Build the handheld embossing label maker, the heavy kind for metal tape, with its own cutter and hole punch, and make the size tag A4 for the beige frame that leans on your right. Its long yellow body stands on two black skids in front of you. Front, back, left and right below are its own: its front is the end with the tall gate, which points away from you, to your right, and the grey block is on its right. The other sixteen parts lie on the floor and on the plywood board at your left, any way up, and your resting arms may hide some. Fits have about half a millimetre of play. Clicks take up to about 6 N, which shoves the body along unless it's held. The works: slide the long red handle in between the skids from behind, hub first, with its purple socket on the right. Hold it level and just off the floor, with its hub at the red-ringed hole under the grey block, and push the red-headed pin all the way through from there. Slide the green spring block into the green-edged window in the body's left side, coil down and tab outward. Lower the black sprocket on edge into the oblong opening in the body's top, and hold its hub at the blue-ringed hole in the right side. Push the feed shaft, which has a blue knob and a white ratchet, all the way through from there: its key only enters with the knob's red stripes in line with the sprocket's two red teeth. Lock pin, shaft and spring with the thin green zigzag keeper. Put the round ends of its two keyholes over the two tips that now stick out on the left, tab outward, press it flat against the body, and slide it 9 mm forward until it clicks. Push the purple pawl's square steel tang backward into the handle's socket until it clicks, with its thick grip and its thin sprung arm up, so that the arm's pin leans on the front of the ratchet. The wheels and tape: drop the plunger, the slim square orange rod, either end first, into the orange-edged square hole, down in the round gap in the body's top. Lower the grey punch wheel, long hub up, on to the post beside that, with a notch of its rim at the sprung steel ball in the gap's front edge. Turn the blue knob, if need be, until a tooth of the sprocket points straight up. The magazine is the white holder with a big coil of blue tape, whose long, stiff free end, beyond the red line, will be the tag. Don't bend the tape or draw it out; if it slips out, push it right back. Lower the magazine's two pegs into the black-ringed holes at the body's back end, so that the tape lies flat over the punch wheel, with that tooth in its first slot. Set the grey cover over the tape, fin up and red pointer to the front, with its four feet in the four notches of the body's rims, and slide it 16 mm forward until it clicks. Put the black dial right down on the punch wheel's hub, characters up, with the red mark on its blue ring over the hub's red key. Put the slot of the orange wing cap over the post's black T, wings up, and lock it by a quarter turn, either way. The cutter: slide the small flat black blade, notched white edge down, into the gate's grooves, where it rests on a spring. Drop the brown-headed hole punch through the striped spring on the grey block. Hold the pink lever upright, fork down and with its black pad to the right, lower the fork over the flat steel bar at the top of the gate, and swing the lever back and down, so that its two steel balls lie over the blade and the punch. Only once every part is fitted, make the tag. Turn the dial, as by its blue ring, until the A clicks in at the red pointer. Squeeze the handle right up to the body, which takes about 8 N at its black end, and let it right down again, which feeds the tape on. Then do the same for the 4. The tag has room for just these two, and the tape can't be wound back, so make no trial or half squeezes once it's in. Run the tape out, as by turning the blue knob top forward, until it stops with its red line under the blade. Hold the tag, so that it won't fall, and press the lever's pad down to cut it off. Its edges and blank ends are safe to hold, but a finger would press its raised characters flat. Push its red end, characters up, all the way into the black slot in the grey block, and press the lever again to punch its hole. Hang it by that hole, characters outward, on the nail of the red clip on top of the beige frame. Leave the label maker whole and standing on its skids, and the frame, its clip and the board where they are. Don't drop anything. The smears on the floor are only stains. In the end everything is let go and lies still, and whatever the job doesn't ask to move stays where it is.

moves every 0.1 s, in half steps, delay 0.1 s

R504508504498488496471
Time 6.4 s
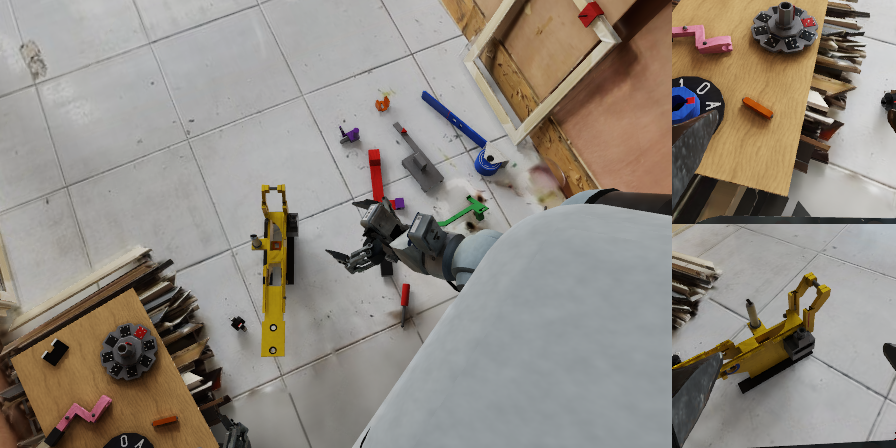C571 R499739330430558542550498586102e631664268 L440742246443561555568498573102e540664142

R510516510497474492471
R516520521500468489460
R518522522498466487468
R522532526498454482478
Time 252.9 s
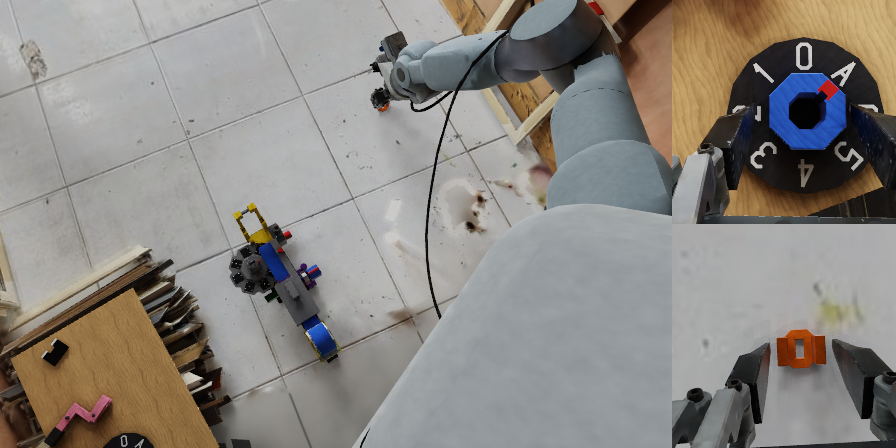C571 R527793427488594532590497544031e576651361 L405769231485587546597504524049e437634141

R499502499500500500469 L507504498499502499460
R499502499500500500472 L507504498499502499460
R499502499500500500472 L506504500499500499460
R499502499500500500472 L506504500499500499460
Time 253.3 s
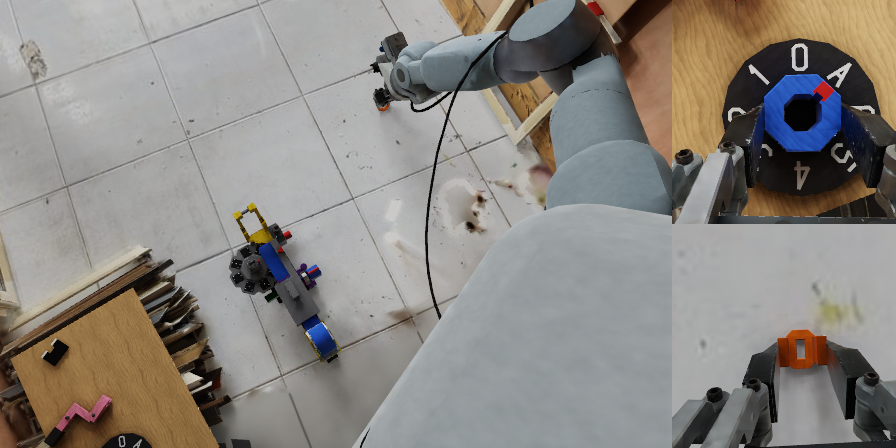C571 R527793427488594532590496544030e576651361 L405769231485587546597504524046e437634141

L506504500
L506504500
L506504500
L506504500
R499494499 L506496500
R499486499 L506490500
R499460499 L506464500
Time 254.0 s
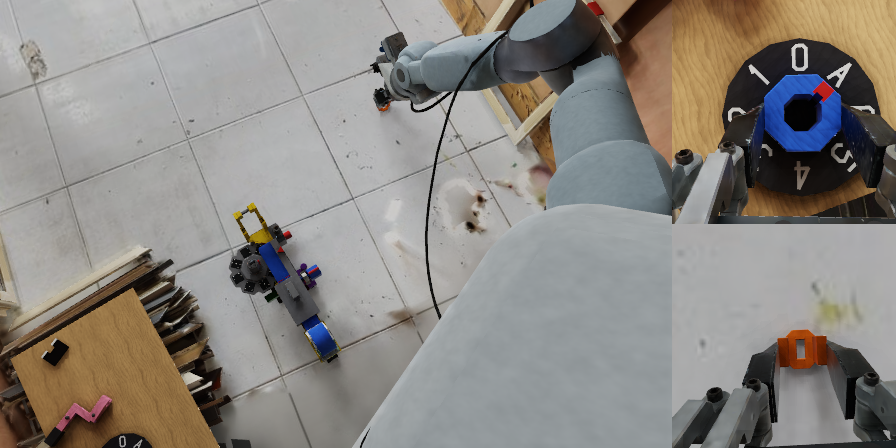C571 R528792427488594532590496544030e577649362 L406769230485588546597504524046e437633141

R497438500 L500438500
R490456499 L499452507
R486484495 L500480511
R490500490 L503498506
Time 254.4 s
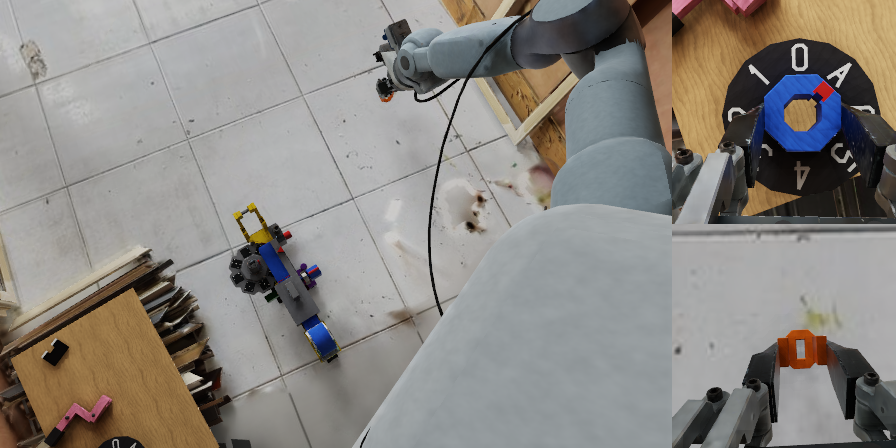C571 R528785427488594532590496544030e581645363 L406761230485588545597504524046e439629138

R496498496
R496498499
hold
hold
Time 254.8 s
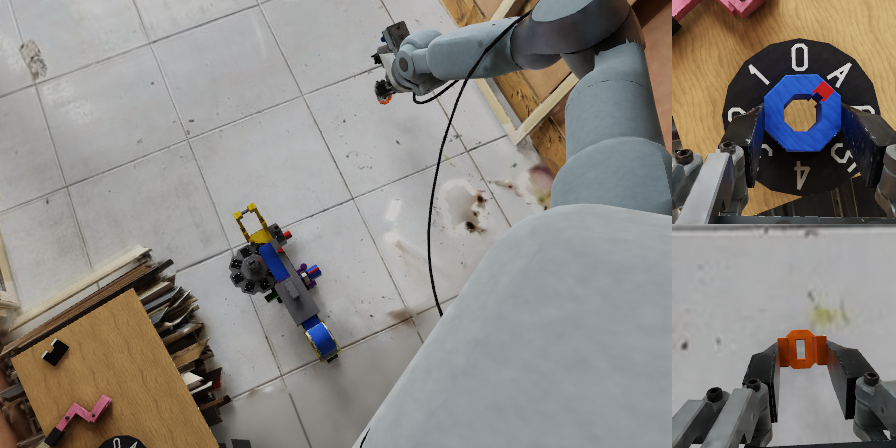C571 R527785427488594532590496544030e583643363 L406761230486588546597504524046e438630139

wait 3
R472484460512486508490 L527492547501508501490
R448470418523472516490 L555484593503514500490
R435472376520464519490 L576474626504518498490
R434476366520462519490 L570474624503516500490
R435472376521464522490 L567476621503516500490
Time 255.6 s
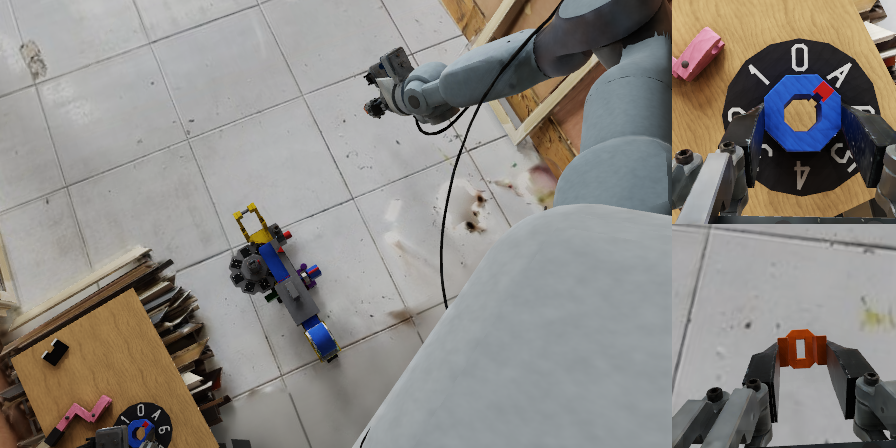C571 R515777412468583545578497562030e590640362 L418758250490588547599503514046e435636145

R441476376518466522490e531508485 L569476620503518500490
R442476380519468523490e524518484 L566478620501516501490
R441474384518468525490 L566480620503516500490
R438476385516466526490 L569482620503516500490
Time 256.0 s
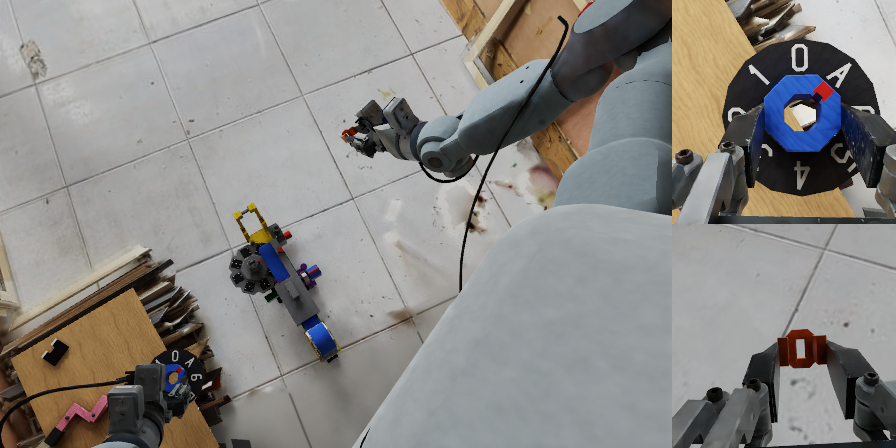C571 R502770390443568546561497579030e594642360 L432755273497587548600502502046e430646158

R441480384515466528490 L562486615501516501490
R445484386512466528490 L565488618501516499490e467528606
R446484389512468528490e502552474 L562490615500516500490e465516616
R446484394511468529490e505560469 L557494611500516503490
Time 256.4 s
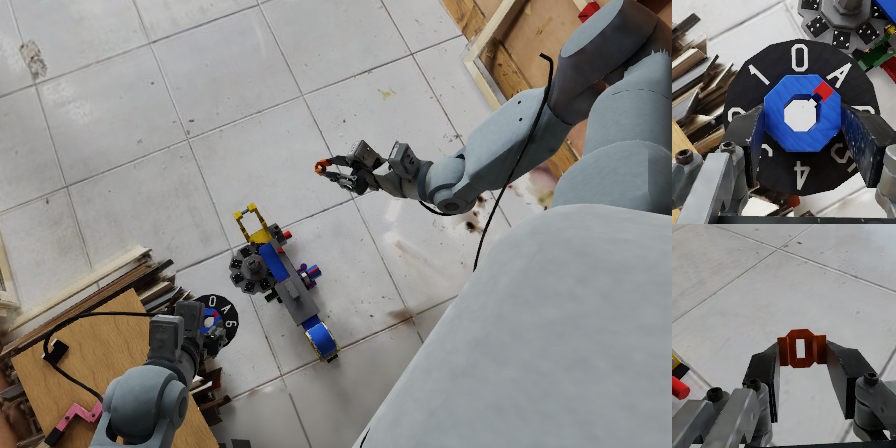C571 R490766369422551537542499591030e593648358 L445752294503587549600501492046e426654174

R446486397509468531490 L560496611501516501490
R445484401508468532490 L560506608500516500490e490508625
R443486400508468532490e522584427 L560510608500514500490e493496633
R470496444505482518490 L526532566500508503490
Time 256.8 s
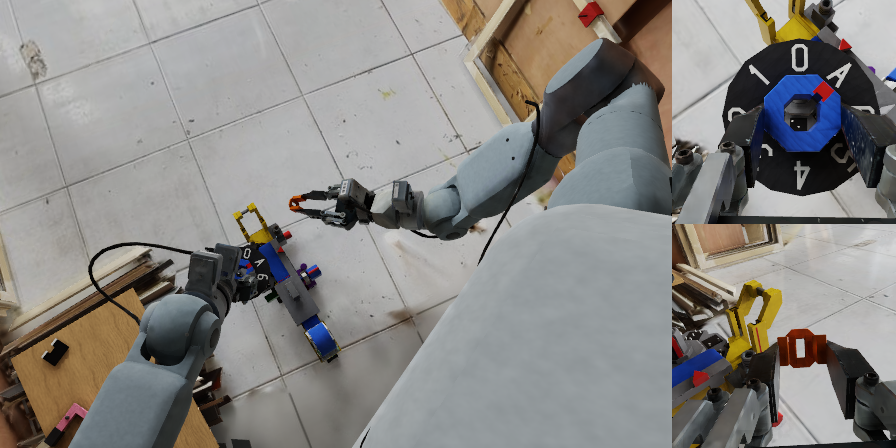C571 R476760343404525514514499599030e593661350 L461752320510587549598501479046e423657199

R501506499 L502552521
R506504514 L488544492e499494516
Re512504490 L501518493e495490511
Re512504490
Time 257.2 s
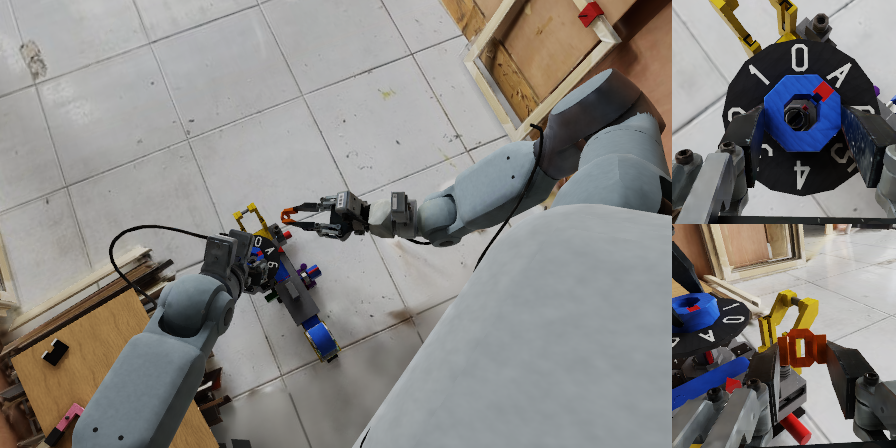C571 R475761343404523514514499599030e595666345 L461758322510587549598501479046e423657208

hold
hold
hold
L499504499
L497506497501502499490
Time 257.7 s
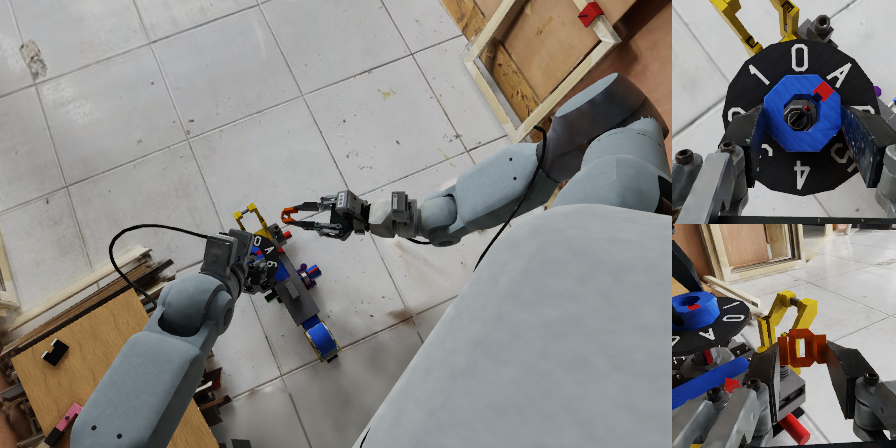C571 R476761343404523514514499599030e596667344 L461758323509587549598502479046e422656209

L497512497e491478513
L496516496e489474520
L493512499
L496510499
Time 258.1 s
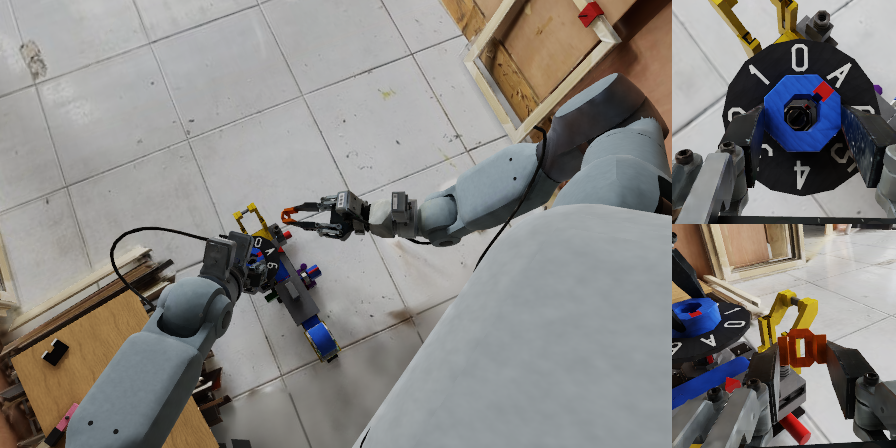C571 R476761343404524514514499599030e596667344 L461760322510586549597501478046e421654210

L497510500
L500510500e494480519
L503508500e492476523
L496506499
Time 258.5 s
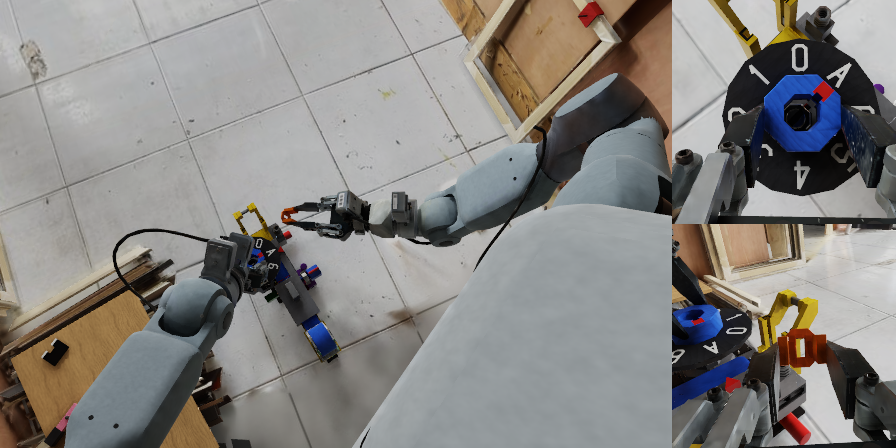C571 R476761343404524514514499599030e596667343 L461762322511586549597501478046e421652213

L496508499
L497508497
L496508496e497492509
L496506496e499492507
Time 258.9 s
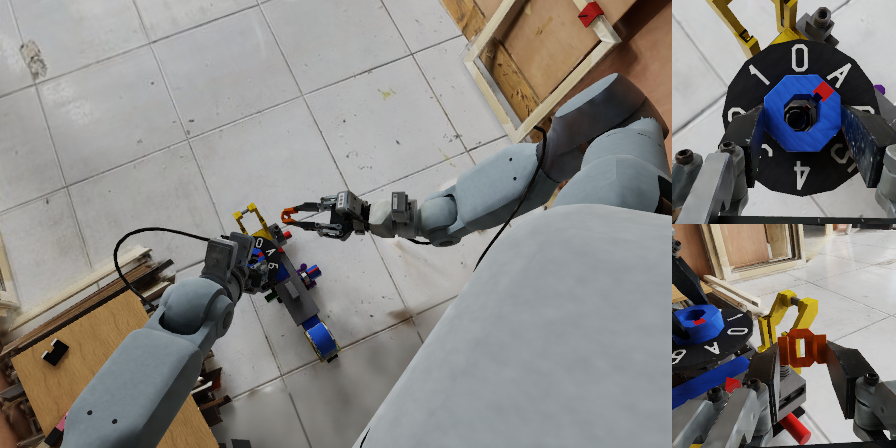C571 R476761343404524514514499599030e596667343 L461762323511586550597501478046e420650214

L496506496
L496506496
L496506496
L496506496
L496506496
L494506495
L494504492500498500490
L496504493
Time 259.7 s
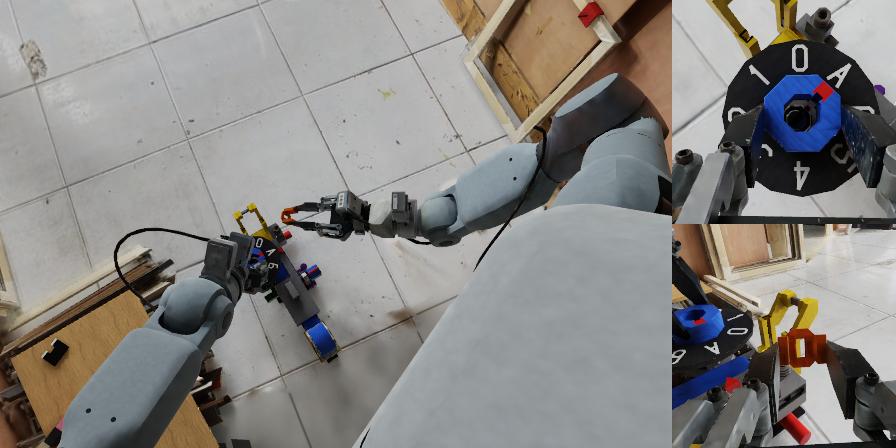C571 R476761343404524514514499599030e596667343 L461762322511586550597501478046e420649215

L496504496e496486510
L501502499e495482514
L497500497
L498502496
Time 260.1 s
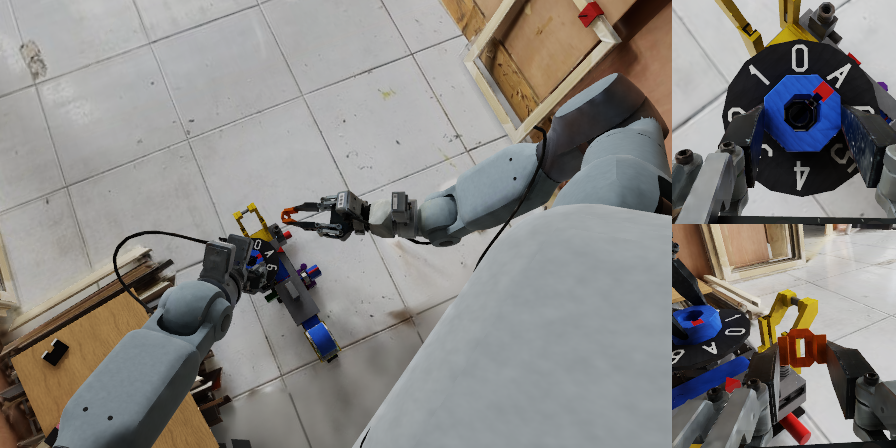C571 R476761343404524514514499599030e596667343 L460762322510586550598501478046e419647216

hold
L503500497
Le496486510
L503502497e498484514
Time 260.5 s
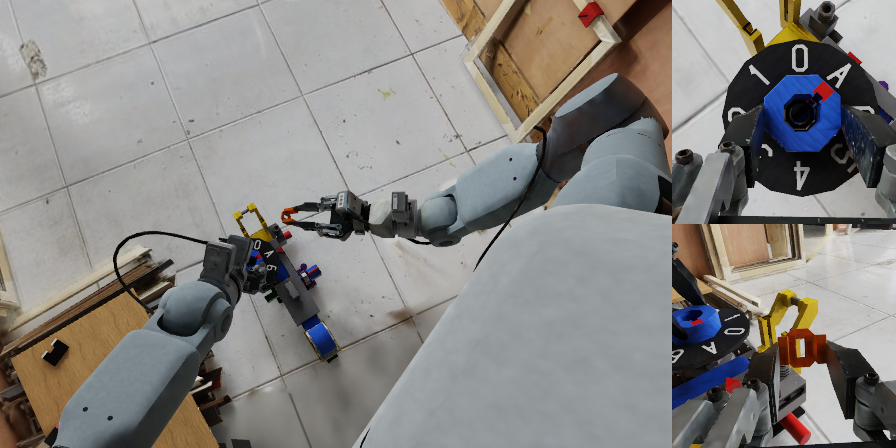C571 R476761343404524514514499599030e596667343 L460762322510586550598501479046e419647216

L501502499
L501502501
hold
L499502499
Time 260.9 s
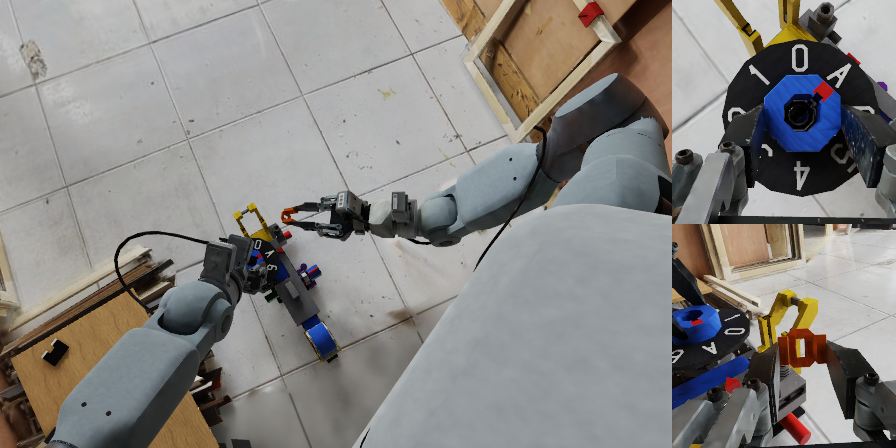C571 R476761343404524514514499599030e596667343 L461762322510586550598501478046e419645218

L497502497
L497504497
L499504499e499490510
L499504499e499490510
L500504497
L500502497
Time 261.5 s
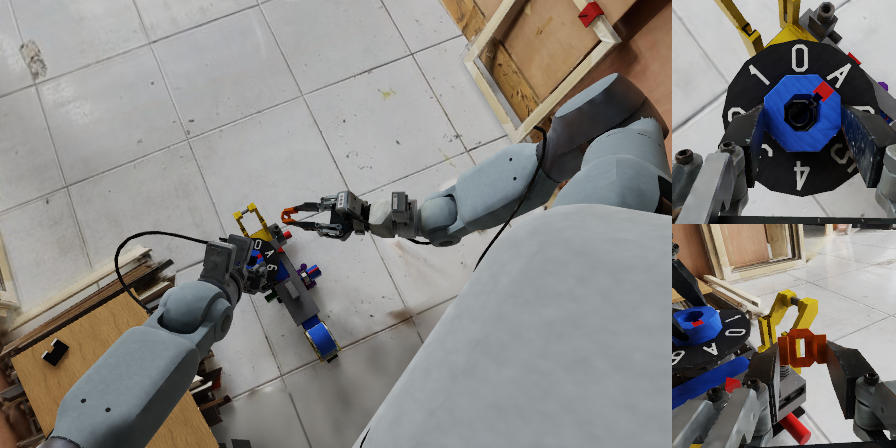C571 R476761343404524514514499599030e597667343 L461763322510586550598501478046e419644219

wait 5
L499510499
L500516500
L500520500
L500520500
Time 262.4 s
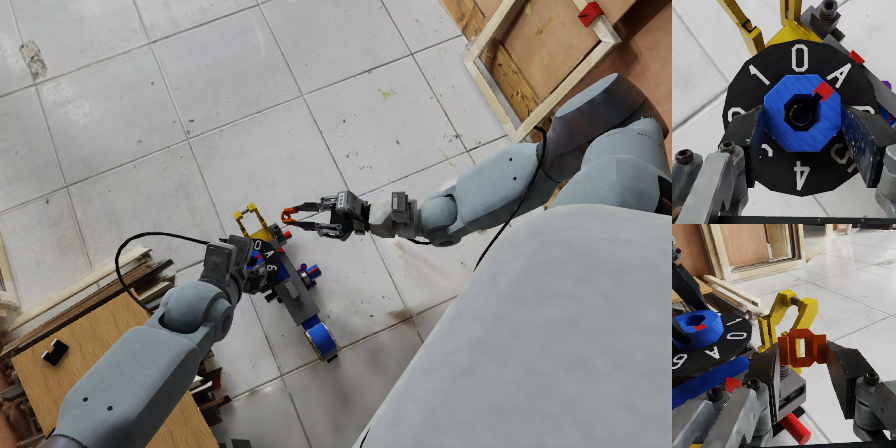C571 R476761343404524514514499599030e597667343 L460765322510586550598501478046e419645219

L500514500
L500512500
L500514500
L501514499
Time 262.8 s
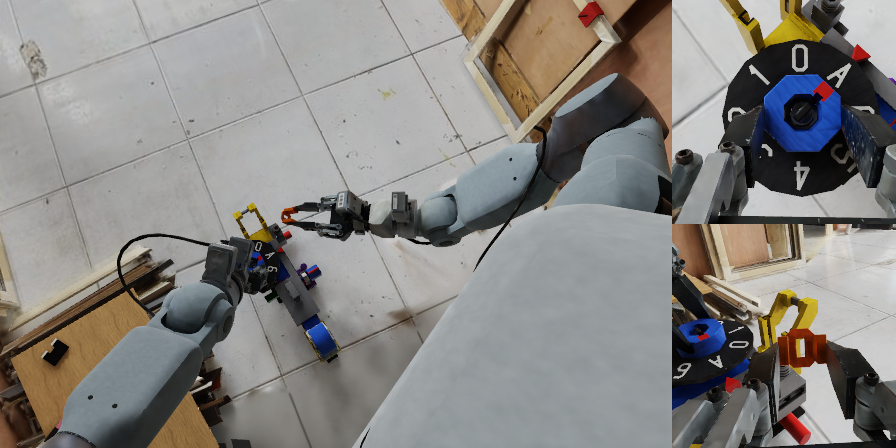C571 R476761343404524514514499599030e597667343 L460767322510586550598501478046e420646220

L501512499
L501506499
L501504499
hold
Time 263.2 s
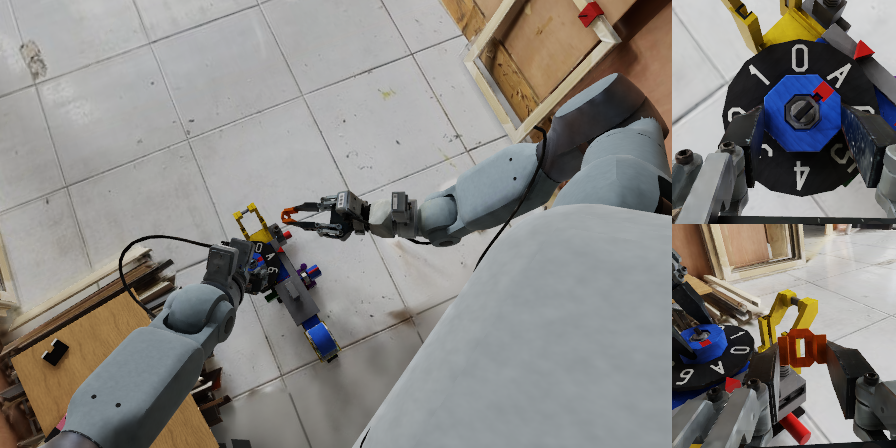C571 R476761343404524514514499599030e597667343 L460768322510586550598501478046e420647220

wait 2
L501502499500500500514
L501502499500500500514
L501500499499500499512
Re518508481 L500500500500500500505
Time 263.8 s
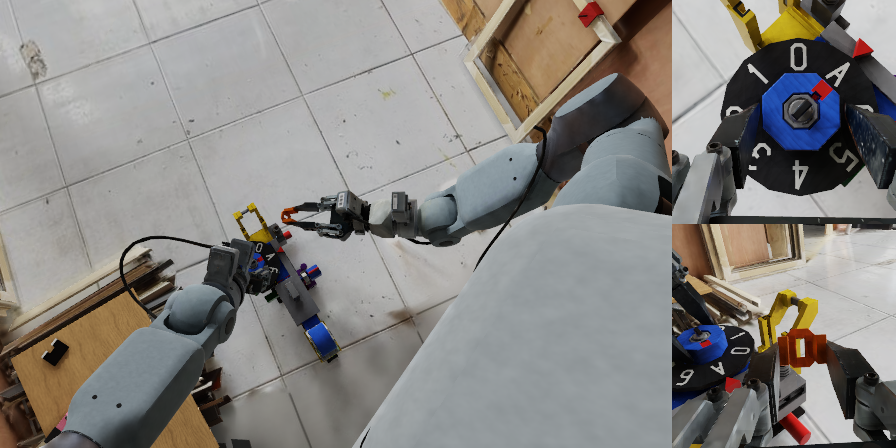C571 R476761343404524514514499599030e597666344 L461769322510586550598501478057e420647220

R485492481499486477490e527472509 L496480493
R472484468499474458490 L494460483
R454454462500466456490 L492450485508502497510
R448454454501464458490 L497450492518502495510
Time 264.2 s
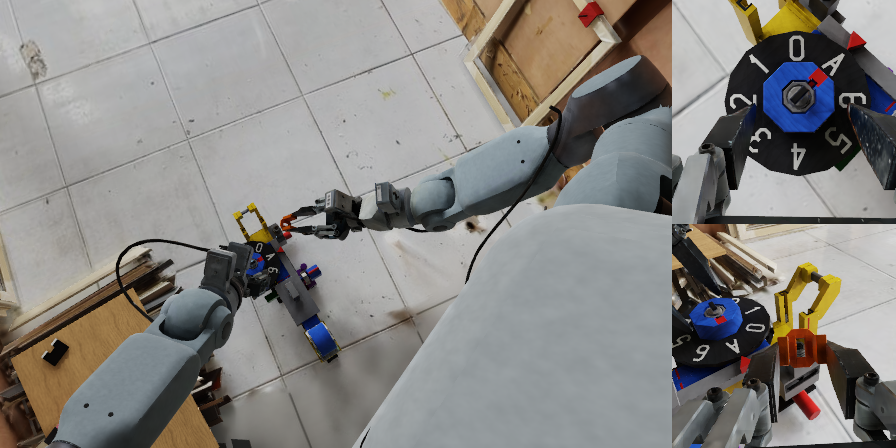C571 R473761338413549500498497600030e598659348 L460763319511585551598500478061e418644216

R453464448506464456490 L497472494514500497536
R456472450510466454490 L504490496508502497531
R455474452511466456490 L502496504529504492525
R453478451513464457490 L499504501552504486510
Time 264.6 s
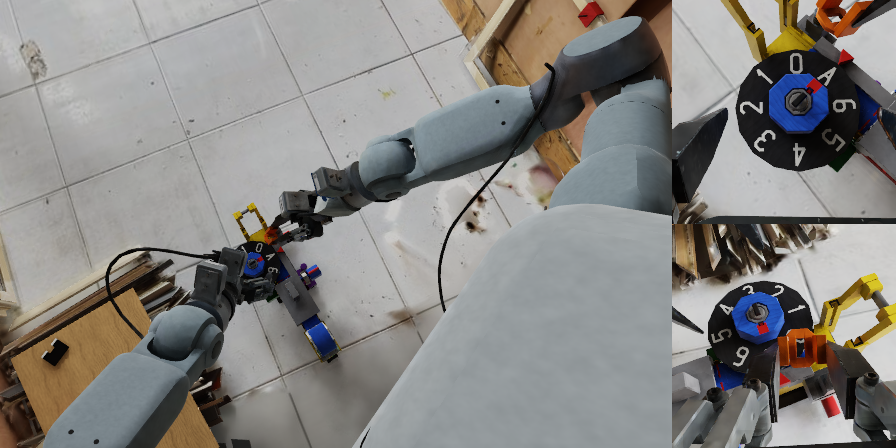C571 R467758329438577484472497596030e587653356 L460757321516575565597501476097e418646208

R455486455518464457490 L492526482557504483500
R455492458523464458490 L495530485560504483500
R467512471516476471490 L488534489562502481500
R480534498514484483490 L484540491562504481500
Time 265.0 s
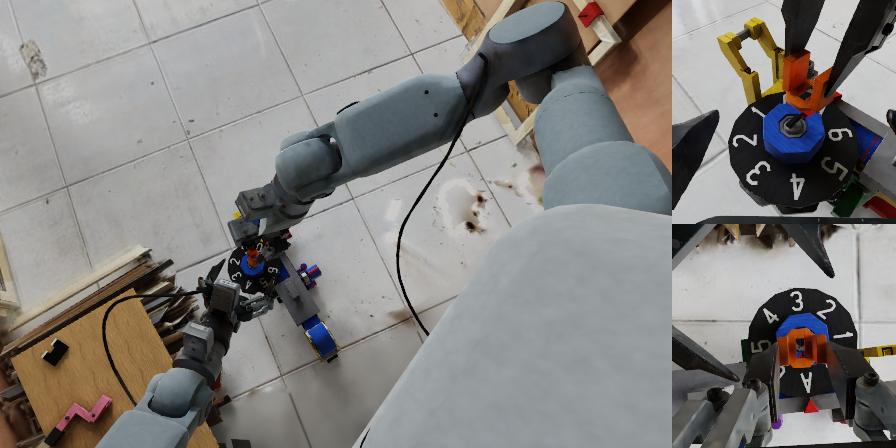C571 R458756319464592482450497587030e565653362 L461759319528535590596498471101e425659200

R502536510507494490490 L481534494532500492500e571592501
R504514504 L469530492504492501500
R502500504 L482498505
L495494506
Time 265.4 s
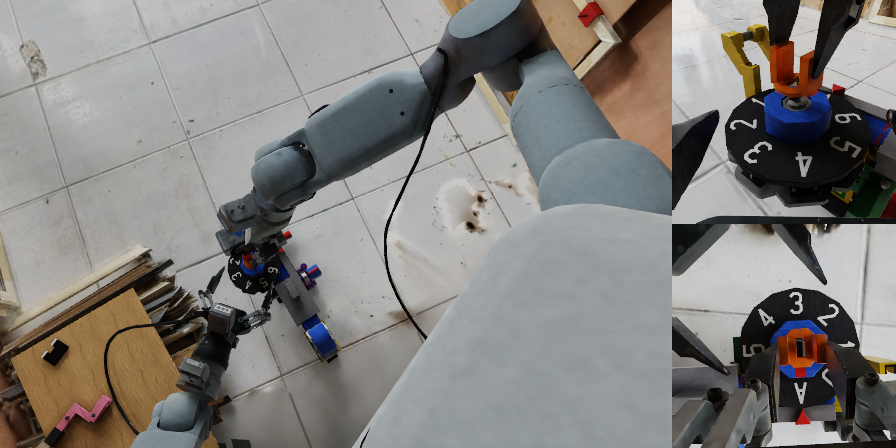C571 R458761320469594484448497585030e555649363 L459764317529521593596499471101e434672200

L496494504
L497494503
L499496504
L499496504
L496496504
L496496504
L496496504
L497494503
L497494503
L499496504
L497496503
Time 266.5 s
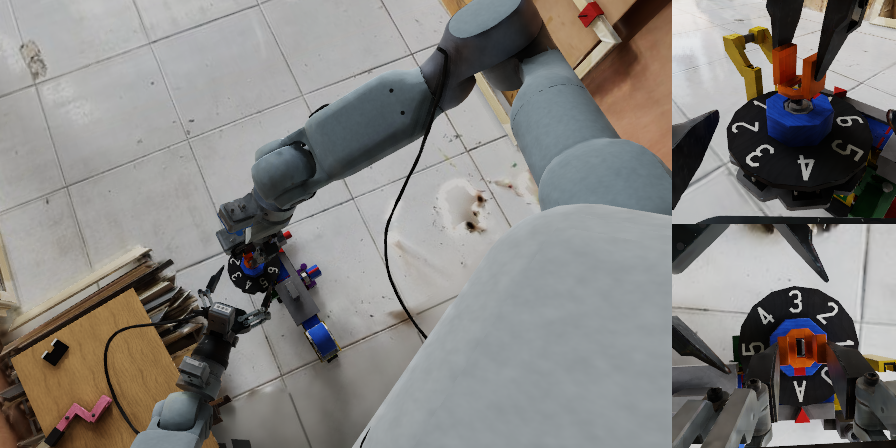C571 R458761320469594484448497585030e555649363 L459764318529521594596499471101e434672200

L497496503
L497498503
L497498503
L497496503
L497496503
L497496503
L497496503
L497496503
L497496503
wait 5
R501504499
R501506499
R501508499e480482506
R503510500501500499490e475476506
R499508504
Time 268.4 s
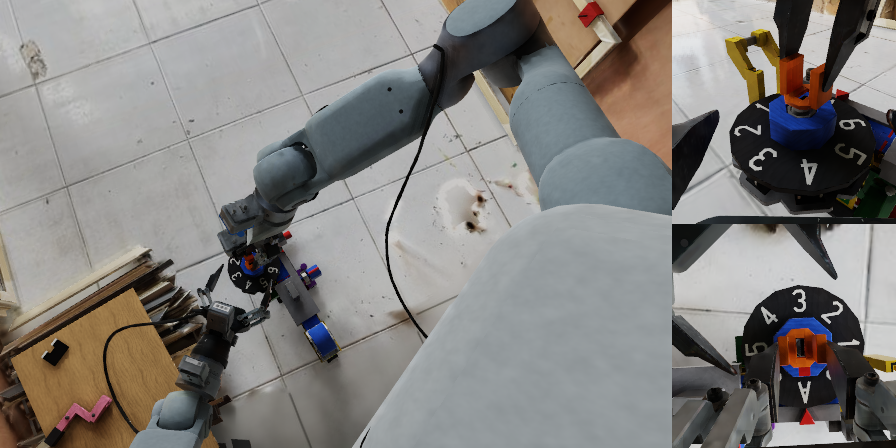C571 R459762320469594484448497585030e554648364 L459763318529521594596499471101e434672200

R499508501
R499504499
R500502500e489488503
Re489488503
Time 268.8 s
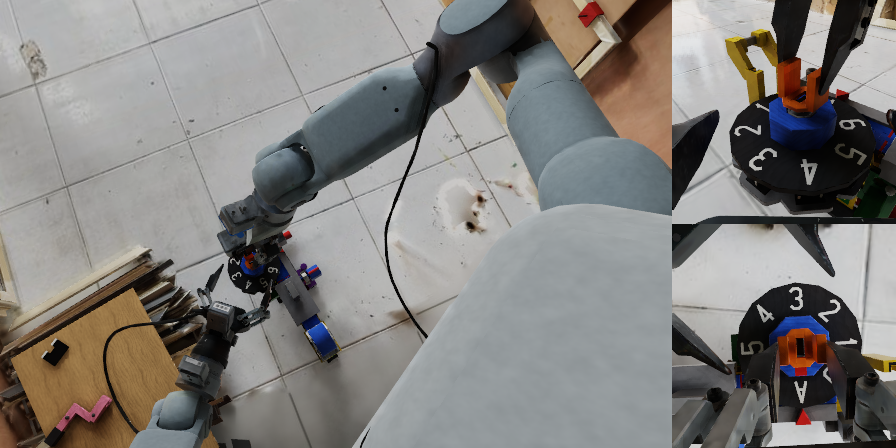C571 R458762320469594485448497585030e552646364 L459763318529521594596499471101e434672200

hold
hold
hold
R500506500
R499512501500498500490
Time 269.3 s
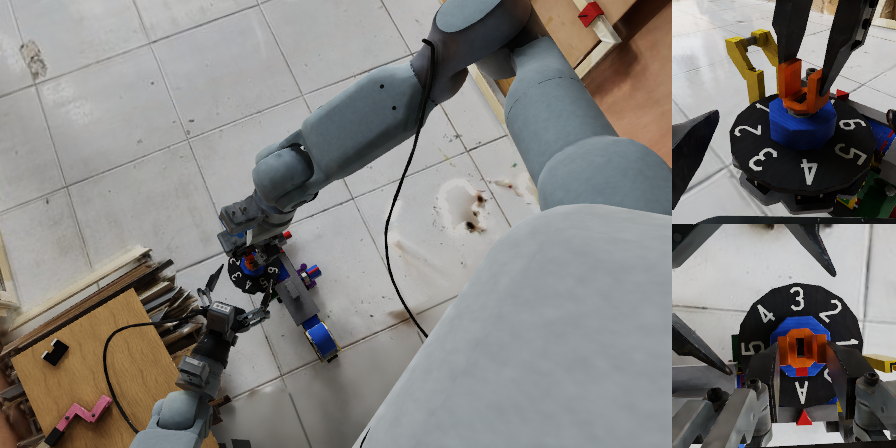C571 R458763320469594485448497585030e551644365 L459763318529521594596499471101e434672200

R500510500e486490503
R500504500e489488503
hold
hold
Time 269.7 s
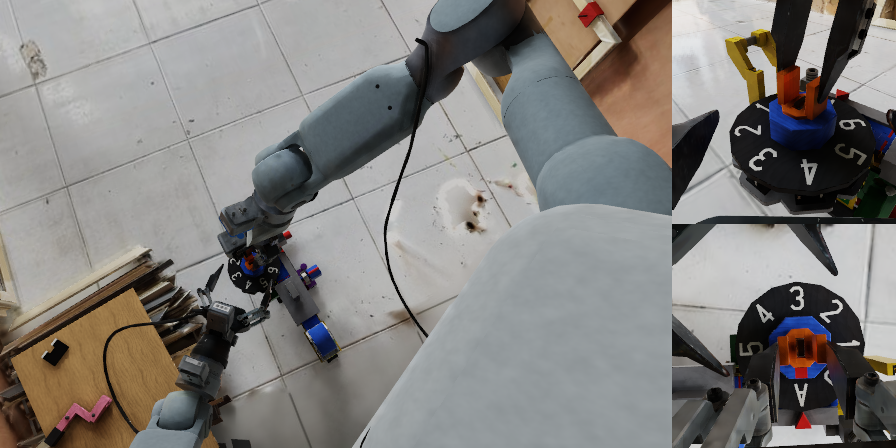C571 R458764320470594484447497585030e548643365 L459763318529521594596499471101e434672200

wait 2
R501500501500474500490
R501500501500450500490
R503500503500442500490
R502500504500442500490
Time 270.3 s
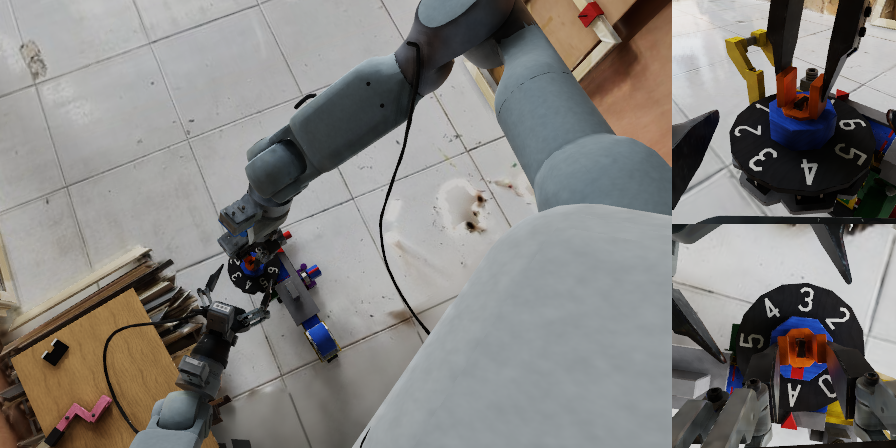C571 R458764320474594476425496566030e542639365 L459763318529521594596499471101e434672200

R502500504500442497490
R502500504501442499490
R500500506501442499490
R502500507501442499490
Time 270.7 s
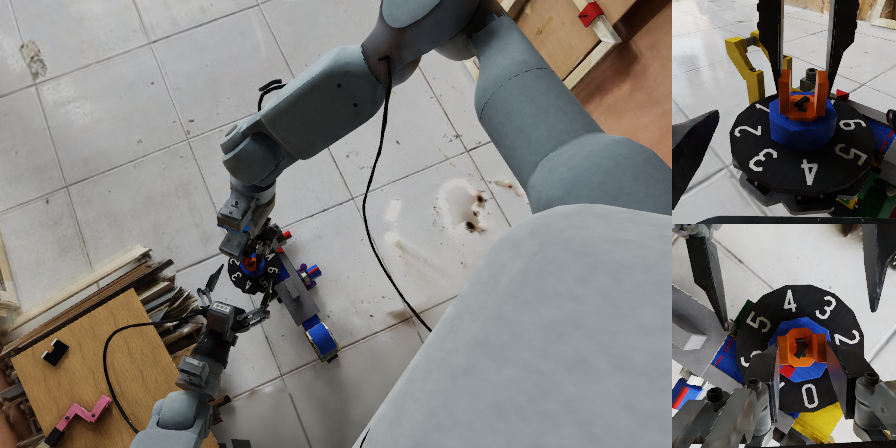C571 R459764321487594468404497528030e531634363 L459763318529521594596499471101e434672200

R500500506501442499490
R500500506501444499490
R500500506500444500490e457508476
R499500507500442500490e461512474
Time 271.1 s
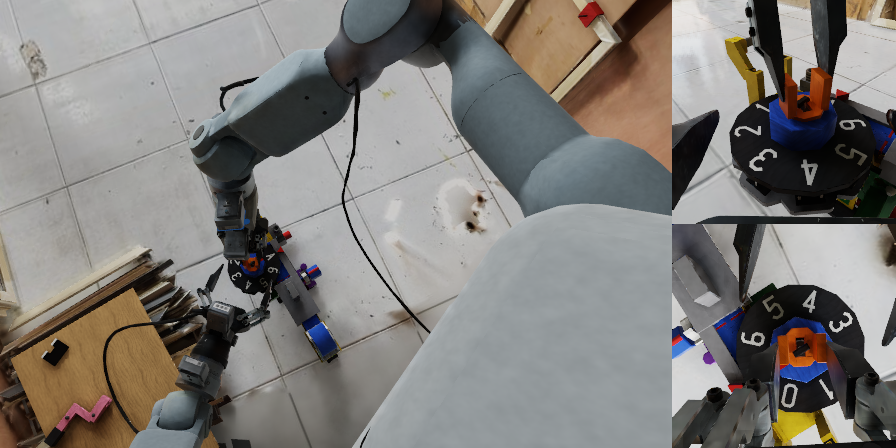C571 R459764321502594465401497485030e520633358 L459763318529521594596499471101e434672200

R497500506500444500490
R499500504503444500490
R499500504501468499490
R499500504500490500490
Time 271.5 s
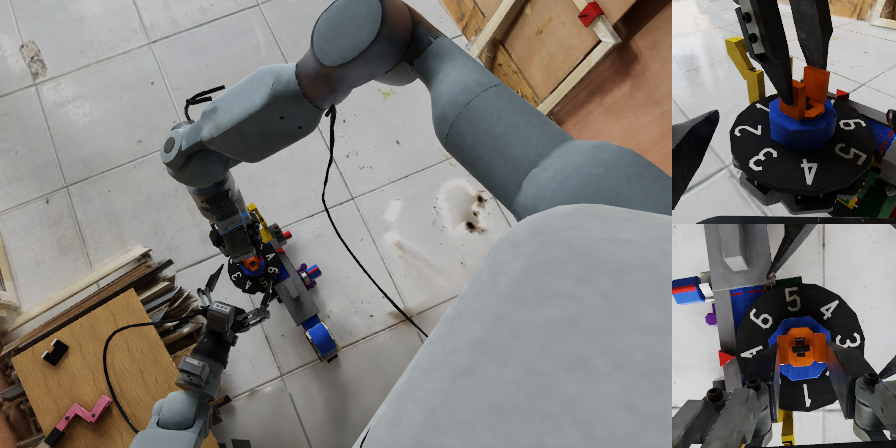C571 R458764322514594469413497451030e513635353 L459763318529521594596499471101e434672200

R499500504
hold
hold
hold
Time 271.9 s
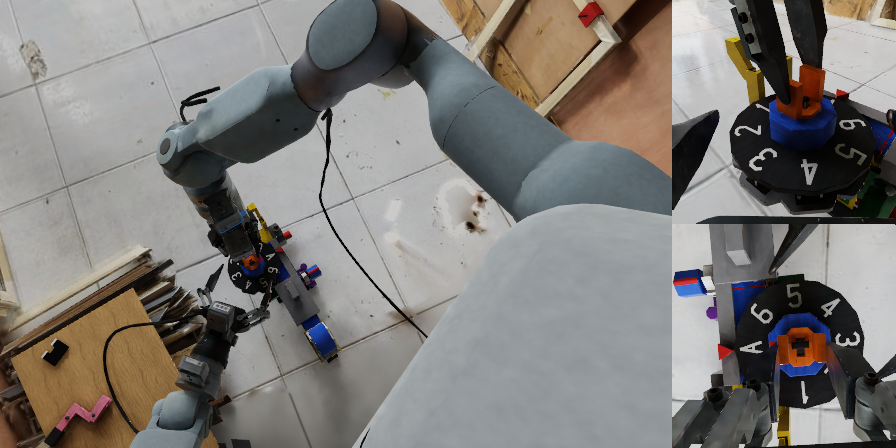C571 R458764322514594469413497451030e512635353 L459763318529521594596499471101e432670200

R500500500500500500514 L470486483488522516474
R500500500500500500514 L439472465476544532474
R500500500500500500512 L401454465472548542471
L415456464472550542484e443404502
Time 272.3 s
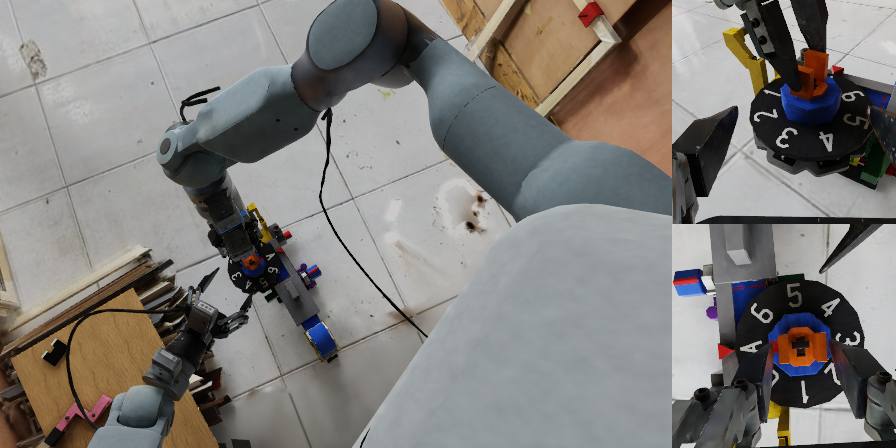C571 R458764322514594469413497451041e512634353 L448760311544541580585510448073e424659200

R497480506 L429466461472550542492e461418510
R495460511 L417470466475544545500
R517452516497508500500e545480534 L417478466476544549500
R544458514494516500500e572482549 L421488461476544549500
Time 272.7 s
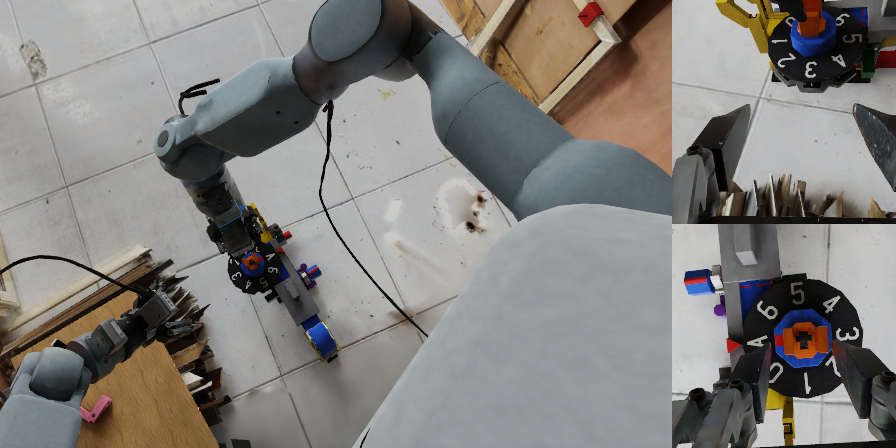C571 R458758324513594468412496453042e518632357 L432756302549570552557520420066e416641203

R591486514491526497495 L424494459476542552500
R613504505489532500495 L418498459479540554500
R628516507489534500495 L424498459483540556500
R635520506489534498500 L424500459485538557500
